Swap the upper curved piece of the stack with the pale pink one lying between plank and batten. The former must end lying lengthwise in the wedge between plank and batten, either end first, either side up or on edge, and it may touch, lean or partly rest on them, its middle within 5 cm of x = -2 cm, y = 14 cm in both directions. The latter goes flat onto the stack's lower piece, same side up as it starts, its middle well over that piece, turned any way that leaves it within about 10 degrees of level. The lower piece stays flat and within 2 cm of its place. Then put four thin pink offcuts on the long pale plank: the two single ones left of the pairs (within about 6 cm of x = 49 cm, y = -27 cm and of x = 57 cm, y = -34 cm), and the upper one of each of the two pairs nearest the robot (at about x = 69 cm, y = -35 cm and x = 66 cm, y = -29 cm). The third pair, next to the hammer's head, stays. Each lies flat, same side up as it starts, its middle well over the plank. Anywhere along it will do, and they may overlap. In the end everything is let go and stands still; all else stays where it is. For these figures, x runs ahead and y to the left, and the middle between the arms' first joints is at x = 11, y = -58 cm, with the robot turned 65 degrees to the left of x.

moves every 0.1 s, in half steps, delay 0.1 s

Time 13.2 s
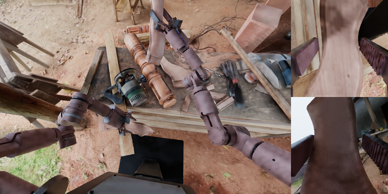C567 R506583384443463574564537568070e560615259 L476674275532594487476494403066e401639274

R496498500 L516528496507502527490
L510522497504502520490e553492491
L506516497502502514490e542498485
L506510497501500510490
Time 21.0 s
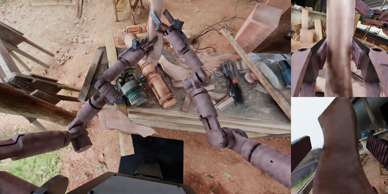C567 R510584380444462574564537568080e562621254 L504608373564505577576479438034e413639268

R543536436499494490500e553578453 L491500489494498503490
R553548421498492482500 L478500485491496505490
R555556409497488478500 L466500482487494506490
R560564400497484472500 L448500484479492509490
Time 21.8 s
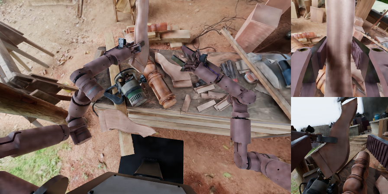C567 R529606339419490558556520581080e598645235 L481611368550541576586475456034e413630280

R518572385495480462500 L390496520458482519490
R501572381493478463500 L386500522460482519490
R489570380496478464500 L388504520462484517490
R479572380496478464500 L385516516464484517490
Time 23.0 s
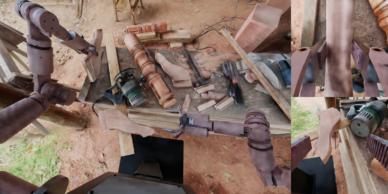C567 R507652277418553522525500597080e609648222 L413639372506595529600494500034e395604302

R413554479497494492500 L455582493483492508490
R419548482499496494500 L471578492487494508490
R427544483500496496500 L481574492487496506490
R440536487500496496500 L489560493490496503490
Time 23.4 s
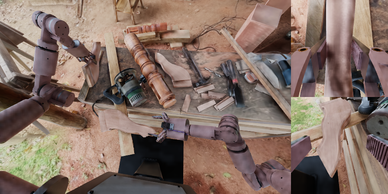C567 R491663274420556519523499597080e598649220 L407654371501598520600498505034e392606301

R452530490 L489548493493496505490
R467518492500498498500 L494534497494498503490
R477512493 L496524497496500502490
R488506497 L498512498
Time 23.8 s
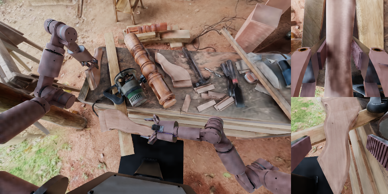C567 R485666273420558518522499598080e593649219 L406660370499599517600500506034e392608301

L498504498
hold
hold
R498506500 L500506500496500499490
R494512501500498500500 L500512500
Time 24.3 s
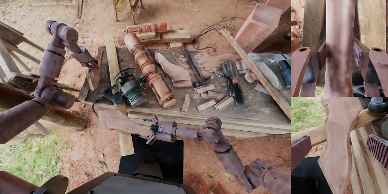C567 R485667273420557518521499598080e592649219 L406661370499599515600500506034e392607301

R486524500 L500520500492498499490
R482534500498496500500 L500530498488500499490
R478542501 L500530498490500499490
R476546501500496500500 L500528500492500499490
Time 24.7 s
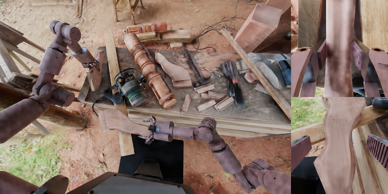C567 R480675273420558516519499598080e591649219 L406668370500600508600500506034e393604302

R476542499 L498524500494500501490
R480538500 L498516500
R486528502 L500512500
R490520501 L500512498
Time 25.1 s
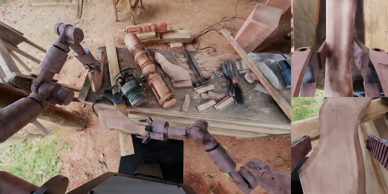C567 R477682274420558515518499598080e589648218 L406670370500600507600500506034e394603303

R494512501 L500508498
R496506499 L500504498
R498500500500500500492 L500504498498500500529
R502496500500500500492 L500504500498500500529
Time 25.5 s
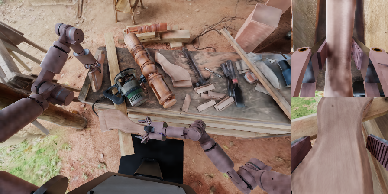C567 R476683274420557515518499598079e588648218 L406671371499600507600500506035e394603303

R502496500500500500482 L500494498500500500526
R502498500500500500487 L500484498500500500509
R502498500500500500460 L500470498
R500500500500498500460 L500458498
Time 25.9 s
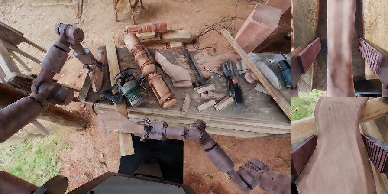C567 R476682274419557515518500598064e588648218 L406668370499600507600501506061e394601303

R500498500500500500460 L498444496
R500496500500500500460 L495432493
R500486500500500500460 L490424487
R500478500 L486420482e479474509
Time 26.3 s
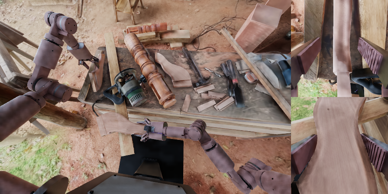C567 R477682273420558515518500598064e588648218 L405654368499600507600501506061e393597305

R500474500 L481428480e475476507
R498470500 L477436481
R498476502 L484454488
R498482502 L491470493
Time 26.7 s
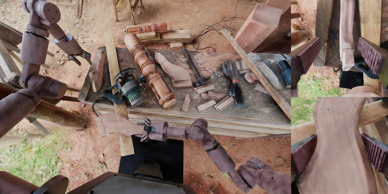C567 R477677272420558514517500599064e588648219 L401641364499600507600501506061e390594306

R500490500 L498486496
R500496500
R498498502
hold
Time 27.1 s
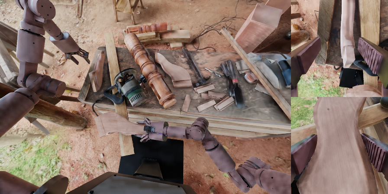C567 R477676273420558514517500598064e588648220 L401639363499600507600501506061e389593306

hold
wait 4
R506490499
R512478501
R523458503
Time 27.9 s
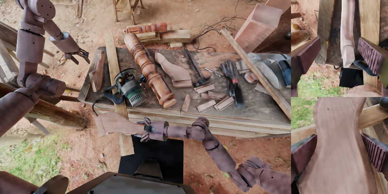C567 R478672273420558514517500599064e589648221 L401639363499600507600501506061e389592306

R531442506
R541428509
R548422512
R559428525502510500490
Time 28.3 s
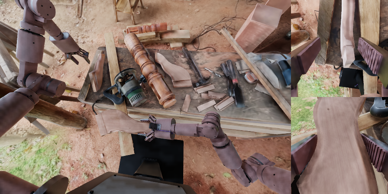C567 R488658275420558515519501598064e592647226 L401639363499600507600501506061e389592306

R567438536502516500490
R578454547502522500490
R585462556502530500490
R590468559502532498490
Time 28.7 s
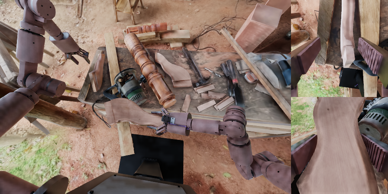C567 R502649283424558528534500594064e596647230 L401639363499600507600501506061e389592306

R590472561500534498490
R589476568500534500490
R585480572502532500490
R577492581502532500490
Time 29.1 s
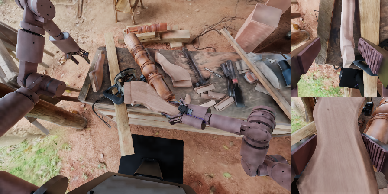C567 R521643297433559546556500583064e601646232 L401639363499600507600501506061e389592306

R570500590502530500490
R563510599500528498490
R557516606500528498490
R554518608500528500490
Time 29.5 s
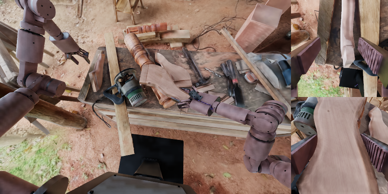C567 R534645318445559560573499568064e603645235 L401639363499600507600501506061e389592306

R554520608500528500490
R551520605500526500490
R549522603500526500490
R537532588500522500490
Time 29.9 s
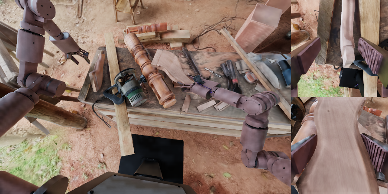C567 R546649341458558570585499552064e600644239 L401639363499600507600501506061e389592306

R523538572500516500490
R508554551498508500490
R498564536498504500490
R493566525
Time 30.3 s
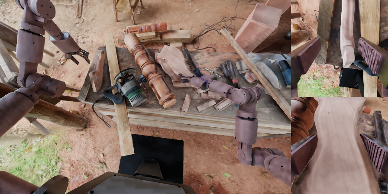C567 R549660354464558573589499545064e597643240 L401639363499600507600501506061e389592306

R490566517
R492556513
R493546509
R497530504
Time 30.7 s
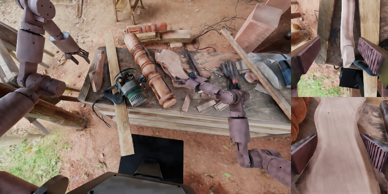C567 R546671357464558573589499545064e595644238 L401639363499600507600501506061e389592306

R498520502
R500518500
R500514500
R502510500
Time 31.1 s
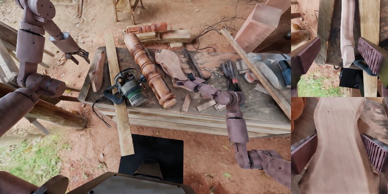C567 R547675357464558573589499545064e595644238 L401639363499600507600501506061e389592306

R502506500
R500504500500500500519
R500502500500500500519
R500500498500500500517
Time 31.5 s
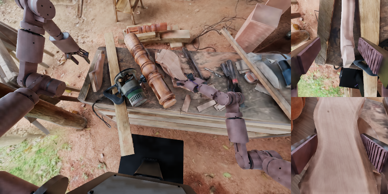C567 R546675358464558573590500544079e595644238 L401639363499600507600501506061e389592306

R500500498500500500505
hold
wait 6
R500492500
R500482500
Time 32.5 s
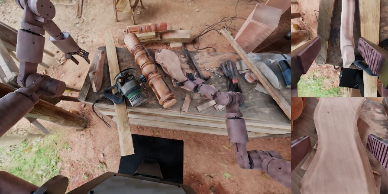C567 R546674357464558573589500545081e596644239 L401639363499600507600501506061e389592306

R504464500500498498500
R506450497498494496500
R518446484493482493500
R531446472490472487500
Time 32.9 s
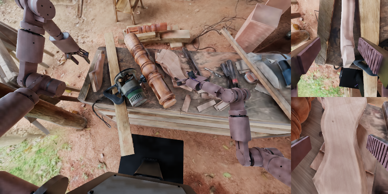C567 R548665353459563566584498554081e602639245 L401639363499600507600501506061e389592306

R549454458485460478500
R560464444479448474500
R569470441476442471500
R571472441478442470500
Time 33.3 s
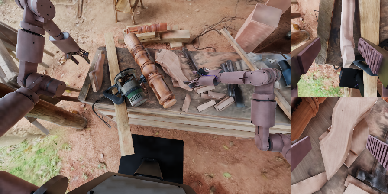C567 R558658342453578540560495580081e613629257 L401639363499600507600501506061e389592306

R567482437482442468491
R560494434486440465491
R552510431491440463485
R548522430495442462491
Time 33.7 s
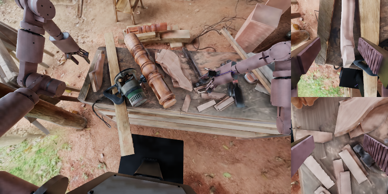C567 R572659325466594509511495599068e622614267 L401639363499600507600501506061e389592306

R545532426499440460489
R542534428501440462493
R535538439502450468495
R530538450503460471500
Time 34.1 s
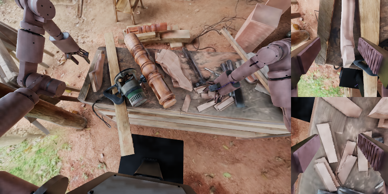C567 R579665313488599501473495596059e624612268 L401639363499600507600501506061e389592306

R520536465500472482500
R510532481499484490500
R505522491500494496500
R501514496
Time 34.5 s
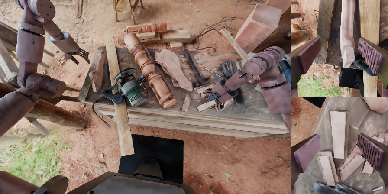C567 R583672308498600500460499591059e625613266 L401639363499600507600501506061e389592306

R500506500
hold
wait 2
R500508500502500500491
R502516500500500500491
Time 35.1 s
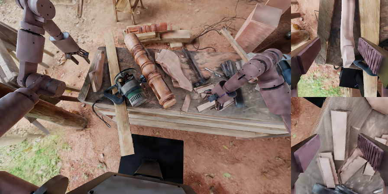C567 R582674308498600501459498591053e625615265 L401639363499600507600501506061e389592306

R504530500500500500488
R504542501500500500493
R506546501
R506546501
